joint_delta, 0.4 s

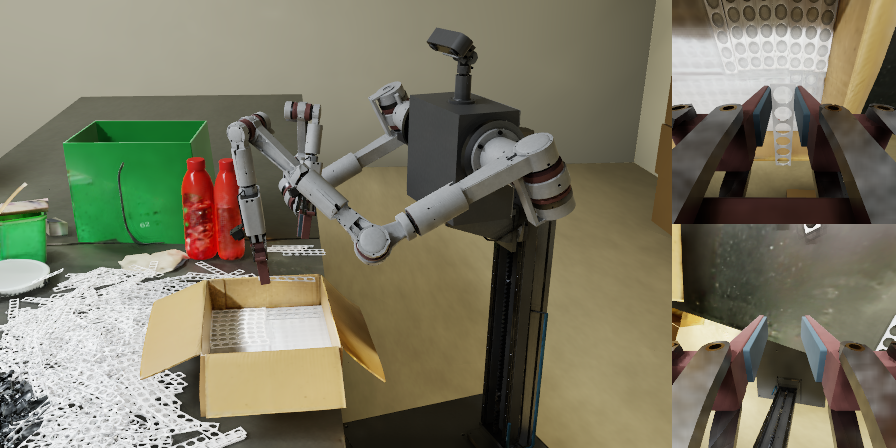R joints 152 -86 -113 -110 56 139 65, 377 -135 122, 20 22 -96, -2 -97 -23, 31. L joints -154 -95 128 -73 -45 131 -38, 571 200 168, -13 3 -99, -23 -97 0, 20. Camera 941 1678 839, -32 -88 -34, -94 34 0

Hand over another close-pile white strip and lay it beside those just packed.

R438710495424668470651501 L500500500500500500500498
